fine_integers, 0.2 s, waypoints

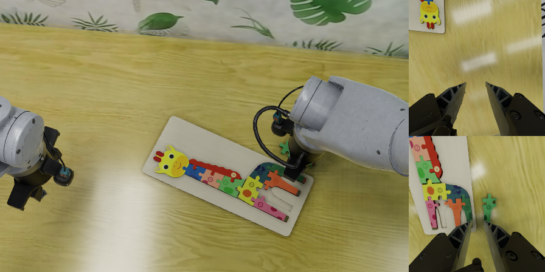R 441 -121 45, 0 0 -100, 91 -41 0, 20. L 327 337 122, 0 0 -100, -97 23 0, 37. Camera 100 27 1084, 34 4 -94, 11 -99 0
44137,-12098,4474,-26311,-17107,-1,2044,32729,33722,12207,19495,-24606,-3,3704

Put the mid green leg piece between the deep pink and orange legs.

44950,-12697,4094,-26366,-17016,2,1972,32724,33717,12204,19492,-24617,1,3674
